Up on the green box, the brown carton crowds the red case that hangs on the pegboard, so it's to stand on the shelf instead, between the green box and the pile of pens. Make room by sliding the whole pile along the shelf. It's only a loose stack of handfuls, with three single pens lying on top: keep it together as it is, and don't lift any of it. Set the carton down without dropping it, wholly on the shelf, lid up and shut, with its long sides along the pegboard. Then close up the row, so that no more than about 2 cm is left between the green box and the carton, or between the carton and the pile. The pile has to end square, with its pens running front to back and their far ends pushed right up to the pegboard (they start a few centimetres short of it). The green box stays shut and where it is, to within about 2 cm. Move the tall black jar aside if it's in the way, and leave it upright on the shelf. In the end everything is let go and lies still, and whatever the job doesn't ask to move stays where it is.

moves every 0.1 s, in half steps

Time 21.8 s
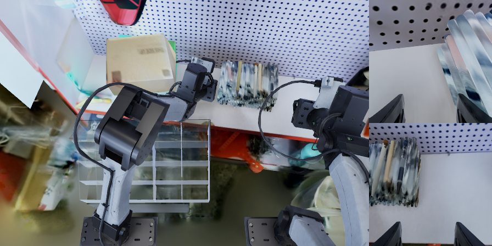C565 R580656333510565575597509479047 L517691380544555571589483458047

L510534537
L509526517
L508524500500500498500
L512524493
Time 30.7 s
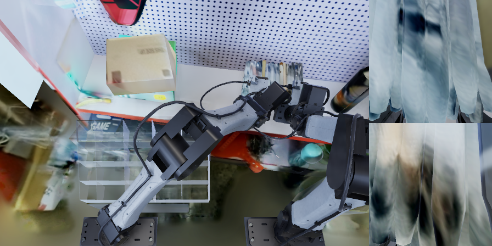C565 R581695352507577563598508480047 L553696358519576562598492480046

R505498518 L484508541506494498500
R505498518 L484508541506494498500
R505498518 L484508541506494498500
R505498518 L484508541506494496500
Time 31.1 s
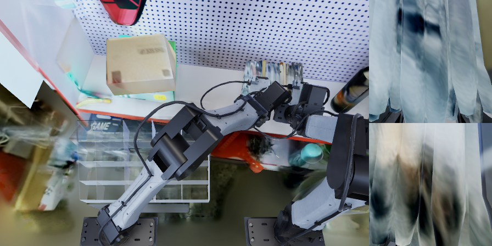C565 R581695352507578563598508480047 L553696358519577561598492480046

R505498518 L484508541508494496500
R505498518 L484508541508494496500
R505498518 L484508541508494496500
R507498518 L484508541508494496500
R497470482504500496500 L470476508508494496500
R487440447506498494500 L456442475508494496500
R476428435509494485500 L438422466506494498510
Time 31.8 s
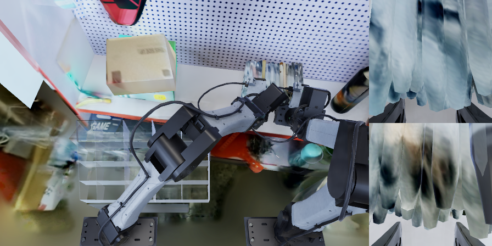C565 R581692347508577564598507480047 L549695355518576562598493481048

R469424448513488481500 L436404466504498500510
R464442464511484475500 L444394473506500498506
R474472469503488480500 L455422479
R476474469503488478500 L445436479502502504511
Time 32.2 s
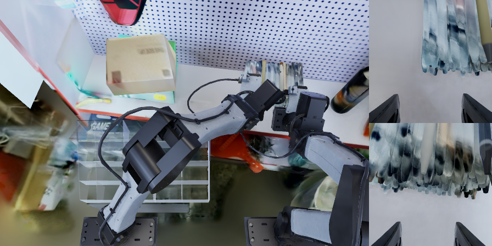C565 R575683342510571570599499487047 L543681351519574564598491481058

R478468473507488476500 L435444480500504506511
R472462472508484473500 L422438477498506508506
R479466479509488477500 L435438484500506504500
R481468481507488476500 L441434484500506504510
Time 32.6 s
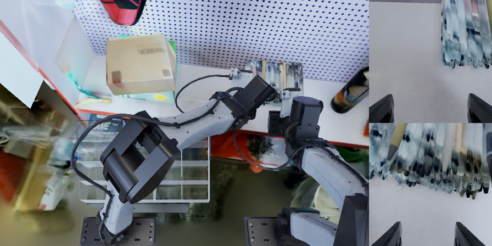C565 R571678338512566574599489494047 L534673349517574565598494481068

R479470477507488476500 L440438476498508504510
R472464474508486471500 L430442468496510506506
R481468477509490477500 L440450474496508504500
R483468479509490475500 L438448474496508504509
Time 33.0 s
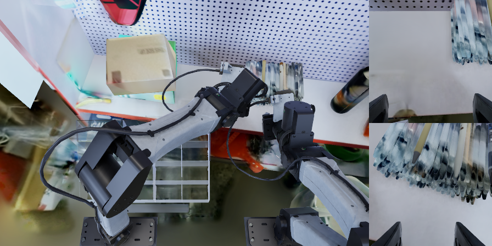C565 R566673335513561578598478500047 L525663346517574565598496479077

R483472477506490474500 L436452472494508504509
R474468473508486471500 L426450466494508506505
R481472479509490475500 L438456472494508504500
R483474479509492475500 L436458472494508504507
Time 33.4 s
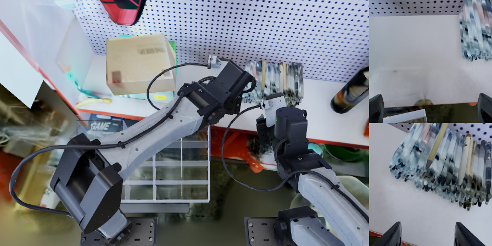C565 R562669333513555582595469506047 L517655344516574565598497479084

R479474479508492473500 L432464470492508504507
R471470478510488471500 L422460467492506504500
R481472483509492477500 L436466470492506504500
R483474485509494475500 L436466470492506504505
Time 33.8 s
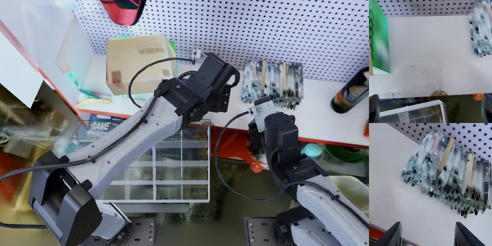C565 R556666330513549586590457511047 L507647341515576564598499479091

R479476485508492473500 L430470468490506505505
R467472484510490471500 L420462469490504503500
R477474487511492477500 L434462472494504500500
R477474489513494477507 L436464472494504500500
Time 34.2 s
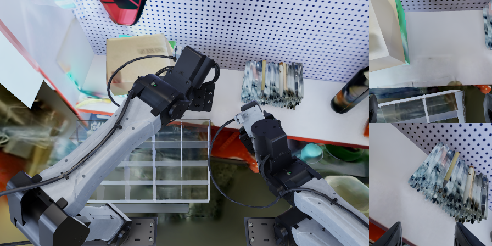C565 R551663328511545589584448516047 L496643339512578562598500480095

R473474490515494475507 L436466472492504500500
R459470490516490473500 L422460473492502498500
R472472496515494479500 L438460476
R472472500515496479505 L438460474496502496500
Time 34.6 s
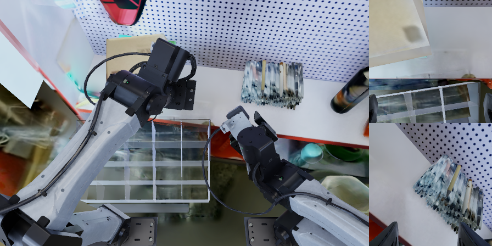C565 R544662326510540591574436520054 L484637337509580559599501483095

R464470502517494479505 L438466474494504498500
R448468503519490477500 L424466474492500498500
R458464505519494483500 L440468476494502498500
R456460509521494485506 L442468473496504496500
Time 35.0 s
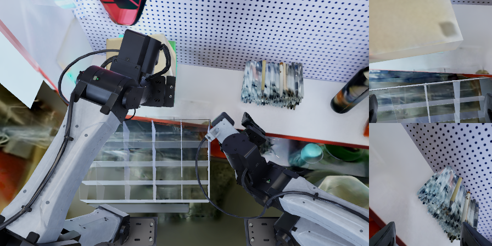C565 R537662325507536593564426523059 L472633335506582557599501488095

R449456513523494485506 L438468472494504496500
R435456514523490483500 L426466472494502496500
R445454513521494489500 L444468475496504496500
R441448516523494491507 L448470473496506496500
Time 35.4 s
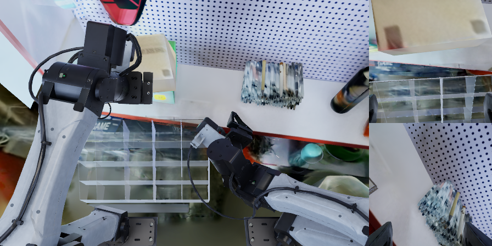C565 R529662326504530595553418523065 L460629333503583555600501493095

R437450518523492489507 L444470471494506496500
R423456517523488485500 L430466470494502496500
R439458514519492489500 L448472475496506496500
R437454514521492491507 L452478475494508496500
